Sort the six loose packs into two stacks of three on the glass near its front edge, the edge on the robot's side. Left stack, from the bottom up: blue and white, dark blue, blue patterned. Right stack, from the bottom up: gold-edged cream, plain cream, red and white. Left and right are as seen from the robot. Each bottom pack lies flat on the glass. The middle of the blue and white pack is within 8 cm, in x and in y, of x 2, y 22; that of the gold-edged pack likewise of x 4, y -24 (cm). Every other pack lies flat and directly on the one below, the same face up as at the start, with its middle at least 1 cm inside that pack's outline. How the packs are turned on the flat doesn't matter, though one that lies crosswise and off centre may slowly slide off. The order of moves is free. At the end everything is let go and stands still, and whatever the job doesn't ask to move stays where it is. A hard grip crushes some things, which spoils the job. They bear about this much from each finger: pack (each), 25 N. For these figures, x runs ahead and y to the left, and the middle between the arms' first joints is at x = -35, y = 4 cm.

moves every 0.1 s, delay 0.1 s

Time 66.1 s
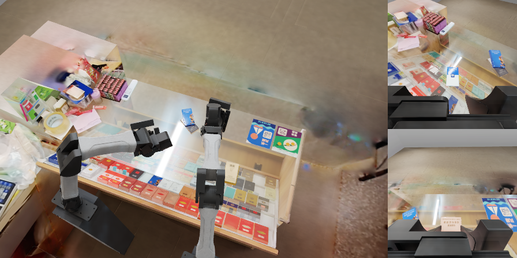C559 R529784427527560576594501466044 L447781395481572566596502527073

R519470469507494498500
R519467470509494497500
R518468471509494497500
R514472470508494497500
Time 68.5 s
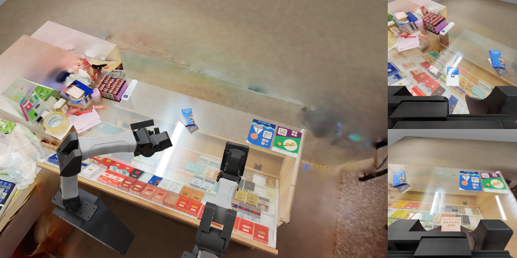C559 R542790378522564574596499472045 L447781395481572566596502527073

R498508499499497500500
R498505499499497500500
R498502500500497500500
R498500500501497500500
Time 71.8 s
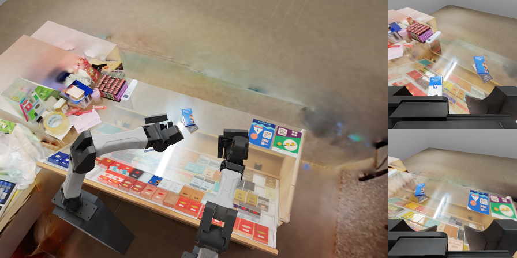C559 R539774392503554584600499497072 L462782409488565575598498517073

R475499513495471501500 L533496542512505499500
R476498508496474501500 L532496542512505499500
R478499504496476501500 L532495543512504499500
R483501499497483501500 L531496543512504499500
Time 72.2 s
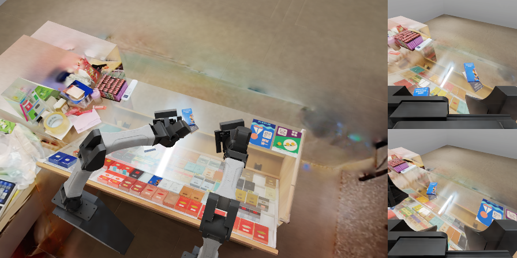C559 R534772398483557580598500521072 L472783419493557582599496512073

R488503497497488501500 L530496542512504499500
R492504495498493500500 L530498542512505499500
R495502497499496500500 L530498542513505499500
R497500499 L529499543513505499500
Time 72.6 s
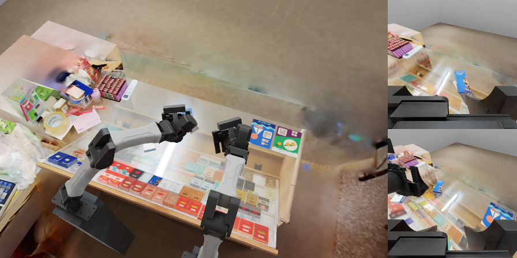C559 R531773398474559577595501531072 L483784431499548588600493505073

R497499500 L528499542513504499500
R497499500 L520498533510503499500
R498499500 L516500529509502499500
L513501525508502500500
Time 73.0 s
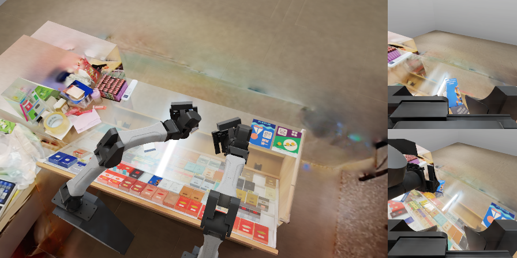C559 R530773397473559576594501533072 L490785440503541591600492500073

L514503525507502499500
L511505523506502500500
L506508517504501501500
L503509512
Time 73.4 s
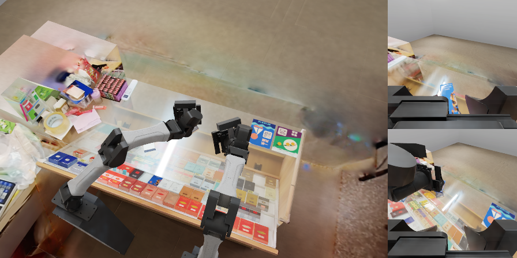C559 R530773397473559576594501533072 L493786445506536593600492497073

L502509509
L502510507501500501500
L501512507
L500515506
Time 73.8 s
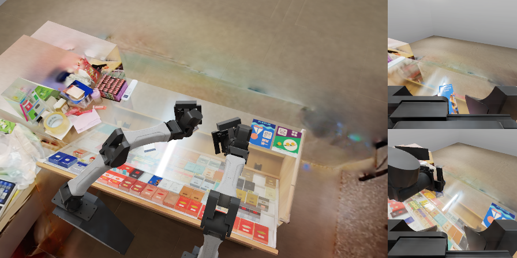C559 R530773397473559576594501533072 L494788446506535594600493496073

L500512506
L500509506
L500508506
L499508506
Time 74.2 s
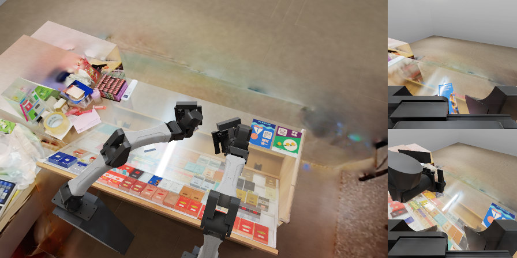C559 R530773397473559576594501533072 L494789446506535594600493496073

L499508506
L499507505
L499507505
L499503504
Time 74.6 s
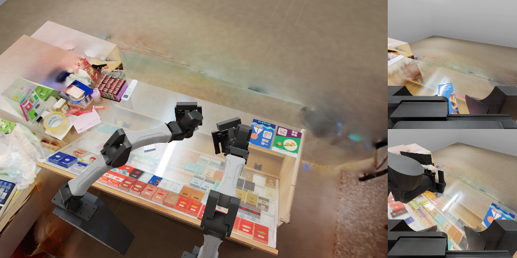C559 R530773397473559576594501533072 L494791447505535594600494496073

L500498503
L501494501
L502494500
L502495499
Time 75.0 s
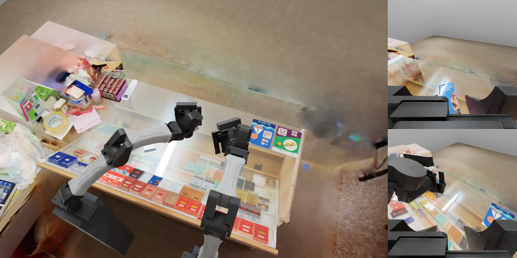C559 R530773397473559576594501533072 L493792448505535594600494497073

L501496499
L501497499
L500498499
L500498499
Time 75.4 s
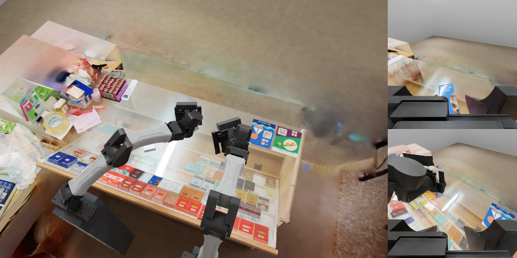C559 R530773397473559576594501533072 L494792448505535594600494497073

L500498499
L500498499
L500498499
L500498499
L500498499
L500498499
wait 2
L499504500499499501500
L497509500498499502500
L497513500498499503500
L497518499498499503500
L497521499497499504500
L497522499497499504500
